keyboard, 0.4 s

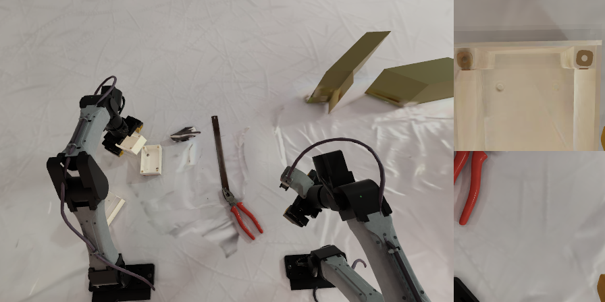R 200 704 155, -27 94 19, 57 0 82, 93. L -375 844 403, -2 100 -1, 47 2 88, 93. Camera 886, 0 92 39, 100 0 0

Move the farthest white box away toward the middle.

L> a1 r1
